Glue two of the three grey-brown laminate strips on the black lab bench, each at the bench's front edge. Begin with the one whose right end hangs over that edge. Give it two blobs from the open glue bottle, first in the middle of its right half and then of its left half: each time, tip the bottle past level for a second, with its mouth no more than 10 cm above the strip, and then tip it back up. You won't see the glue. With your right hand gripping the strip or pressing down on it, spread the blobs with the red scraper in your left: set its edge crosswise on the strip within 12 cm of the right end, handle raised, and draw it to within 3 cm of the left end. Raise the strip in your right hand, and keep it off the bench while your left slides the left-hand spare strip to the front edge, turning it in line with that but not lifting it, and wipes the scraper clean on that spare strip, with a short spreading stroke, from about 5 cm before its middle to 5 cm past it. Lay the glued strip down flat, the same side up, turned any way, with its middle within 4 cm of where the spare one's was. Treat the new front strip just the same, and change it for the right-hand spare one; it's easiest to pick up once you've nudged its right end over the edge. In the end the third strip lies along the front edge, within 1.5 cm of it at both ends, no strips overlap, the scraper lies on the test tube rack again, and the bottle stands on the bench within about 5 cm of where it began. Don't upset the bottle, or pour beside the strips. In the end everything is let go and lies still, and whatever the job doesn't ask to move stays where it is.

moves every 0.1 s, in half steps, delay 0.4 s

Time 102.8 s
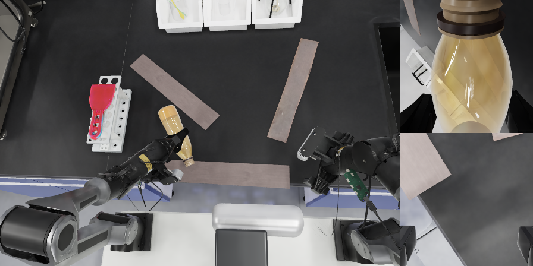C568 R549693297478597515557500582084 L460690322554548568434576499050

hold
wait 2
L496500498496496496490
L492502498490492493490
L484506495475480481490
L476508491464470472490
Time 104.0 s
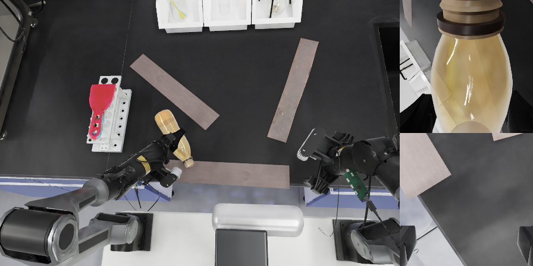C568 R549693297478597515557500582084 L458691321553552567447582479050

L513472483448462431490
L522466495450464430490
L524462505452464430490
L522452539463468440490
L520444567475470447490
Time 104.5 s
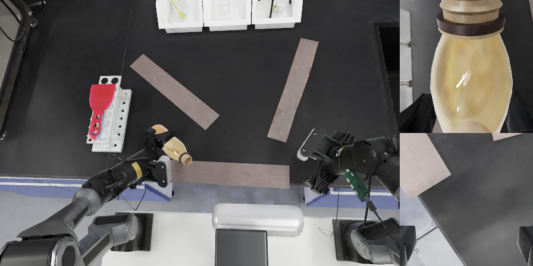C568 R549693297478597515557500582084 L456689315558554561494578437050

L518436611490470460490
L515432641498468466490
L518432661502468470490
L523434669505468472490
L537440666503468472490
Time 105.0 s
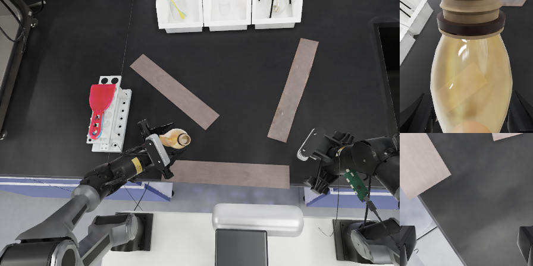C568 R549693297478597515557500582084 L461681320566544560536551422050

L549442664502468470490
L566450655500468466490
L580452648500470462490
L597460633498472460490
L609462623496474458490
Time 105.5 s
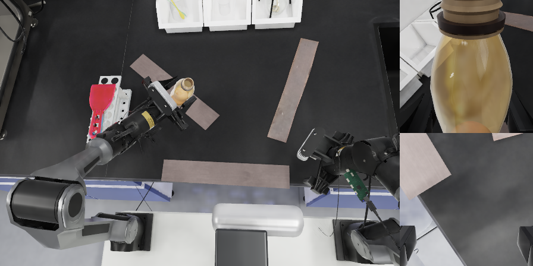C568 R549693297478597515557500582084 L469671354561531572562539431050

L611466598496478460490
L610464578496482462490
L585454550500488470490
L562442529505494478490
L535428514511498485490
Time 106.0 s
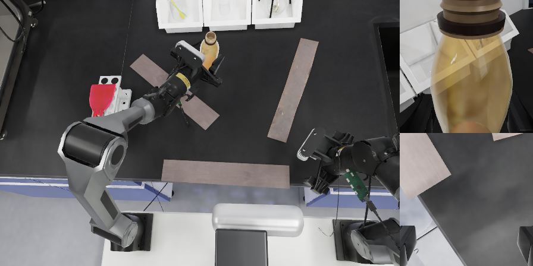C568 R549693297478597515557500582084 L486675380554526580579517442050

L520416507516500491490
L512410501516500493490
L510408501518500493490
L512408499518502493490
L514408499518504495490
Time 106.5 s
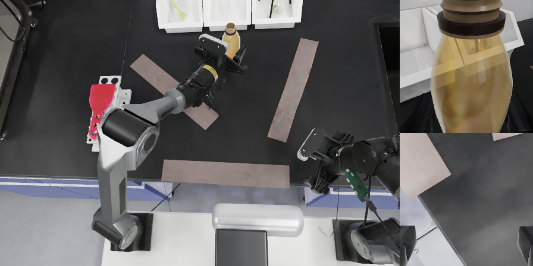C568 R549693297478597515557500582084 L499682388550526582585501448050

L510422497516502495490
L508448498512502497490
R488502501500494500500 L504496498504502500490
R478504501502486500500 L500528498498500500490
R444514501504466496500 L498548498494498502490
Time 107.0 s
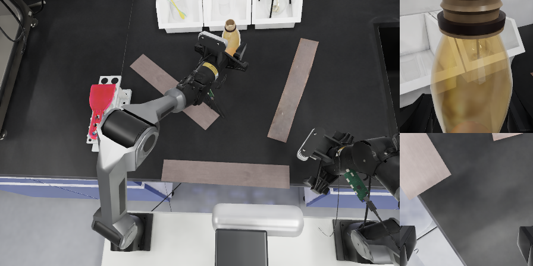C568 R549693297478597515557500582084 L500676389550523584586501449050

R416520502508448496500 L496562498492498504490
R394530500512438495500 L496560496492498504490
R386538496514434495500 L496552496494500502490
R408542495514446497500 L498536496
R432542498512460501500 L500526498
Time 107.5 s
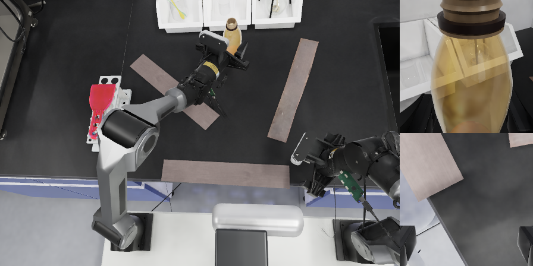C568 R542695295478597510544500590084 L500681389549524583586501449050

R462530504510478501500 L500514498
R480522507508490504500 L500510498
R492510504506496504500 L498510496
R496504502 L498510496
L498510496
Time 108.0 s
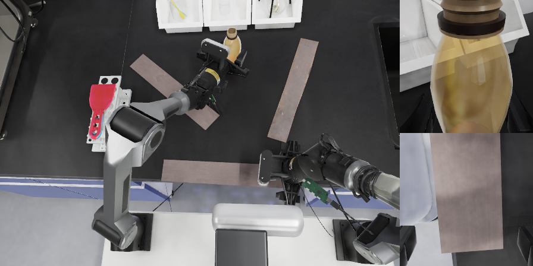C568 R526704293479598506512496599084 L500688389549527583586501449050

R498496502 L498510496
R498496502 L498510496
R498496502 L498510496
R498496502 L498508496
R498496502 L500508496
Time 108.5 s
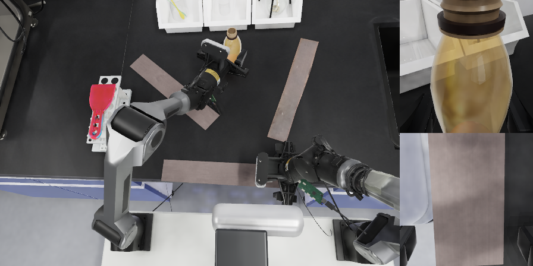C568 R525706293479597508509494599084 L500688389549526583586501449050

R498496502 L500508498
R498496502 L500508498
L498508498
L498508498
L500506498
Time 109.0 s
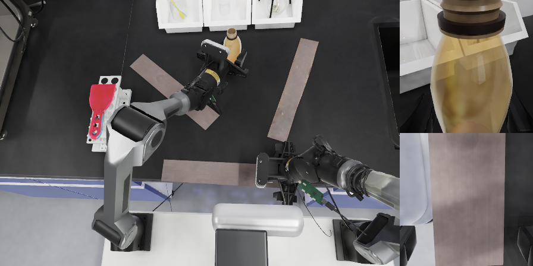C568 R525707293478597508509494599084 L500688389549525583586501449050

L500506498
L500506498
L498506498
L498506498
L498506498
L498506498
L498504500
L500504498
L500504498
L500504500
L498504500
L498504500
R498506500500500500505 L500504498498500502540
R496510500500500500505 L500504498498500502540
R496518498 L500500500500500500532
R498526496 L504476508508500496512
R502524496 L502464502510500493500
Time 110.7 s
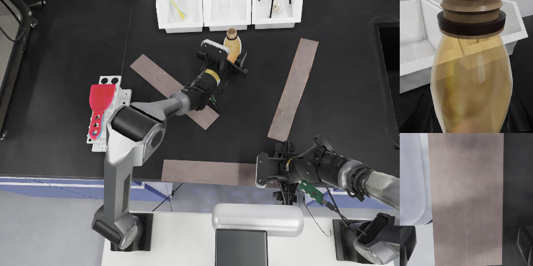C568 R525706293478597509509493599086 L500689389549526583586501449057

R502520498 L498464494510500495500
R502514492498498498495 L480464471508500496500
R501510488498500498495 L467462452506498498500
R501508484498500498494 L441454447504494500500
R501506482 L421448450504490504500
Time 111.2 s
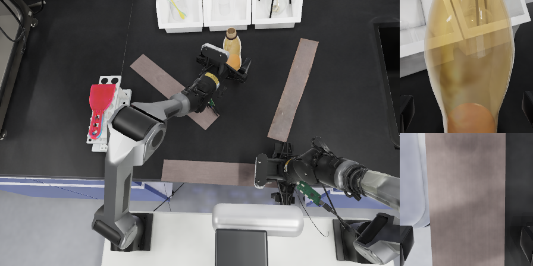C568 R524708294477597510509492599088 L499693387548531582586501449089

R501506488498502498476 L388444470500480508494
R506506492498500498477 L361444487497472512494
R508506492498500496489 L343452490491468516493
R508508492 L337462486485466519500
R510508491 L334476473479466519494
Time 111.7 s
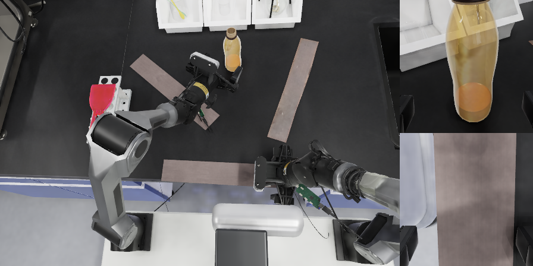C568 R523709292476597510509492599070 L487686376545532583587504451087

R510508491 L336486462477468517495
R508506492496500496506 L339496448473468515494
R508506494 L345504438471470514500
R508506494 L352512424465472512494
R508506494 L357518413462472510500
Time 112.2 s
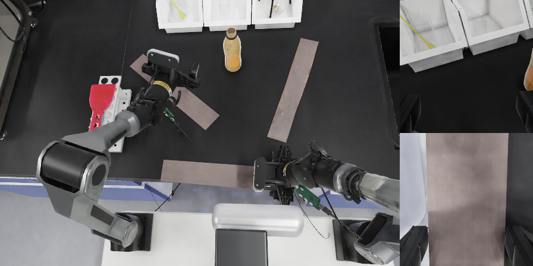C568 R523709292476597510509492599062 L455675372521543588595513471076

R506506494 L367526399458474504494
R506504496 L374532390456476500500
R504504496 L388530382454482492494
R504504496 L400528379453486484500
R504504496 L424532396459492478500
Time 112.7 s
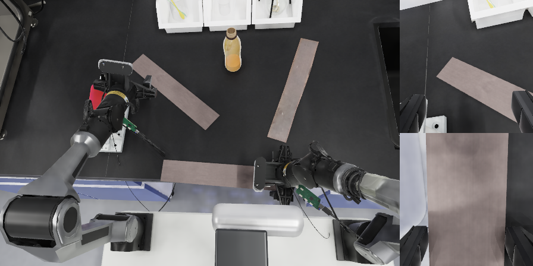C568 R523709292476597510509492599062 L426671358501557582598516487068

R504504496 L443534413464498472500
R504504496 L469544446475502473500
R504504496 L488552469483504477500
R504504496 L505552488487502481500
R504504494 L514556493487502481500
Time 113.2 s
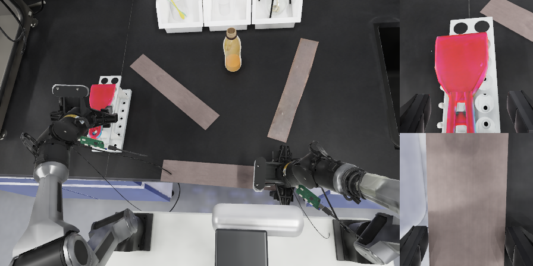C568 R523709292476597510509492599062 L401671333494576564599511496061

R504504496 L516550497487500481500
R504504496 L514542499489500481500
R504504496 L514538499489498481500
R504504496 L516538499489498481500
R504504496 L516538499489498481500
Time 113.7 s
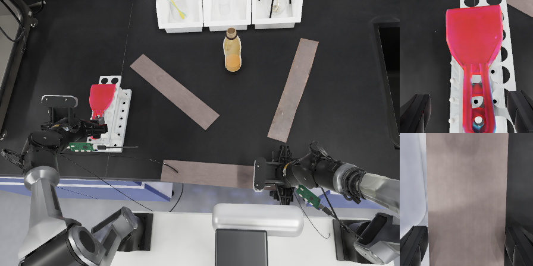C568 R523709292476597510509492599062 L398674330496578562599509494061

R504504494 L516538497489500481500
R504504494 L516530497491500484500
R504504496 L514518497493500488500
R504504496 L510510497496502494500
R504504496 L506504498
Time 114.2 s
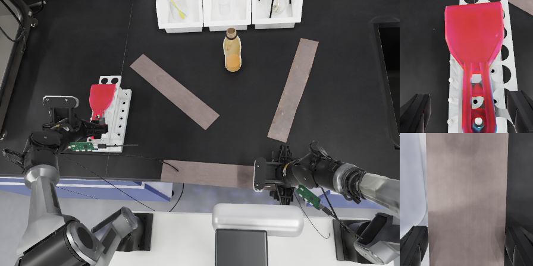C568 R523709292476597510509492599062 L398677330498579561600506495061

R504504496
R504504496
R504504496
R504504496
R504504496
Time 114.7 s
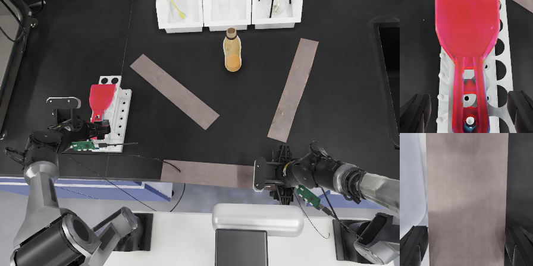C568 R523709292476597510509492599062 L399679330502581559600501495061

R502494498 L500506500500500500488
R500486500500500500500 L500514498500500500488
R500486498 L500524498500500500494
R498488502 L498530498
R494488506 L496526500
R492488508 L494520500
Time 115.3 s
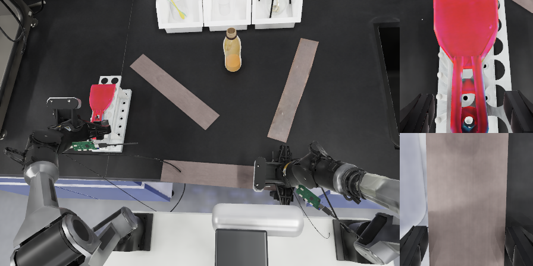C568 R523709292477597509508492599062 L400680329503581558600500495050

R490488509 L494512500
R490488509 L496510498
R490490501504506504500 L498510496498500502460
R490490495504512504500 L498510496498500502460
R487492477502528504500 L498508496498500502465
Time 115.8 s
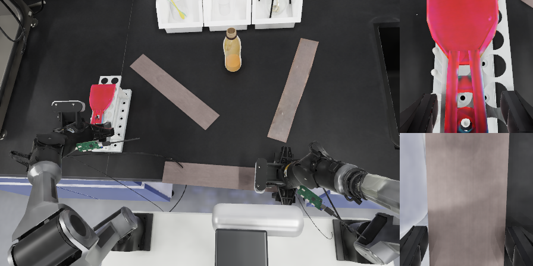C568 R524709291478597508509494599062 L400683330503581559600500495050

R484494461502542504500 L498508496498500502465
R480494453502552502500 L498508496498500502465
R475494451502558504500 L498508496
R470494454502560504500 L498496496
R468496454502558504500 L500484496
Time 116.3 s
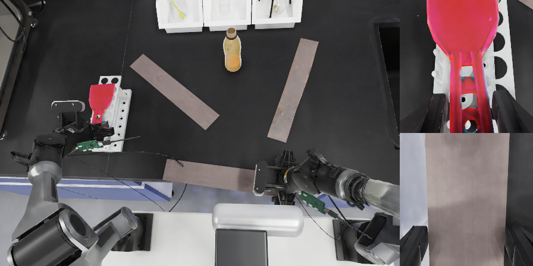C568 R524709285481598509520495598062 L400683330503580560600499495035

R470494467502546504500 L504464498500504502490
R471494479502534504500 L508442500502506502490
R476494493502516504519 L534430508504522504490
R480496501502506504519 L555426515502534506490
R484496505502500504511 L593444521497558510490
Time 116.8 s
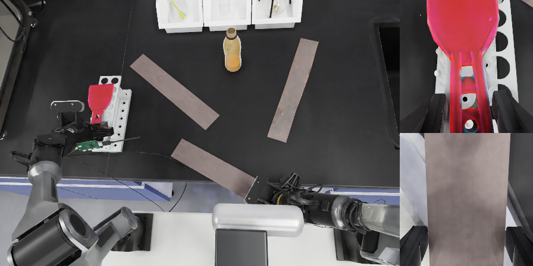C568 R522709275487598516553493584062 L400683330502581559600500496035

R484496505 L621460522493574512490
R484496505 L637474513491584516490
R484496505 L642484505489588519490
R488504503498498506500 L642492491489590521490
R494510500496500508500 L639494483489590521490
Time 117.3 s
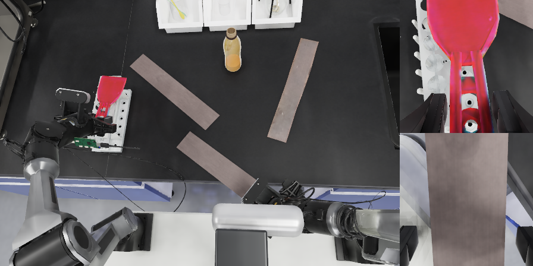C568 R520708273489598517563493577080 L410674332513582556596503474035

R496516498493502512500 L635498469489590523490
R504522498491504513500 L630500459491590522490
R504518498492502508500 L623502448493590524490
R502510498496502506500 L619506440493590524490
R500504498 L611508430495590526490
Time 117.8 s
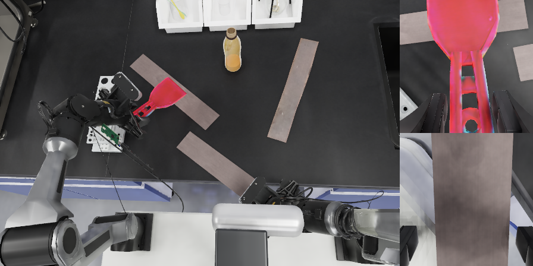C568 R518709273486598517563496578080 L442674331532590531556508418035

L604510422495590526490
R500504500498502502460 L594512415497590528490
R498502500498502504460 L586514411497588528490
R500502500500502502460 L578516412499578526490
R500502500500500502460 L570518414501566522490
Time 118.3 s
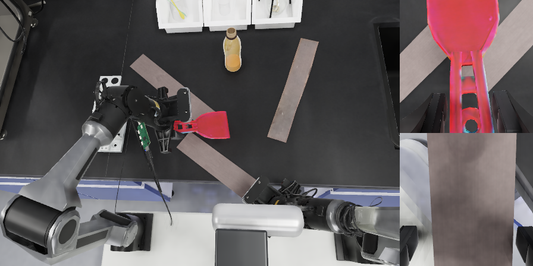C568 R519711273483598514563500577080 L465677320529595507500508400035

R502502500500500500460 L556516429501544514490
R502502500500500500460 L545512444503526510490
L530504464502512506490
L521498479
L510490491
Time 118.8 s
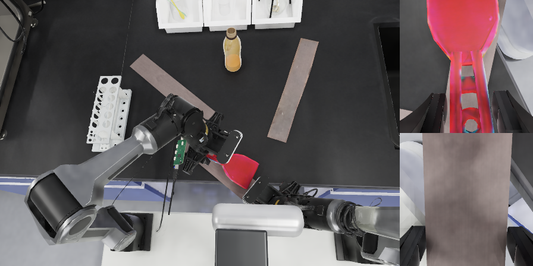C568 R519711273482597514564501577065 L484683303514599493447502415035

L502486498
L496484500
L496484500
L496484500
L496484500
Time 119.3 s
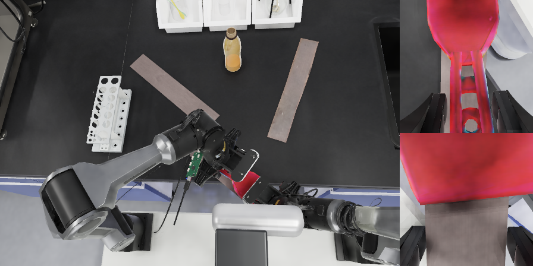C568 R519711273481597514564501577065 L490687296510599491440499420035

L496486500
L496490498
L498496496
L498498498
hold
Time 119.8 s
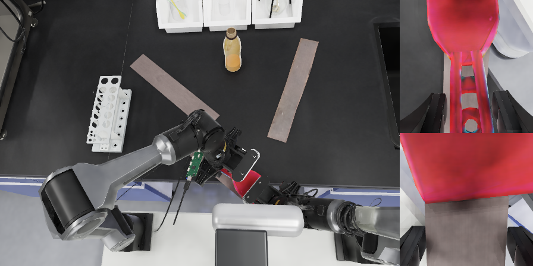C568 R519711273481597514564501577065 L490686297510599493440501420035

hold
hold
hold
L500502500502500502490
L502504500
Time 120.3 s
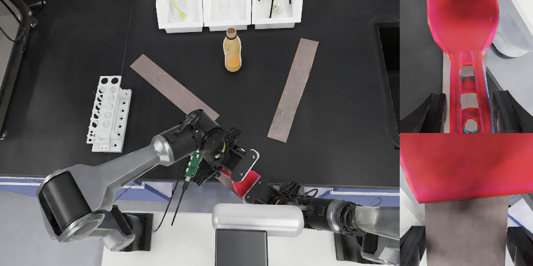C568 R519711273481597514564501577064 L489685297510599493440500420035

L502510498506504508490
L504516498509506514490
L502522500509506514490
L498526504507504514490
L492526506505502510490
L491524511502500506490
L483524517
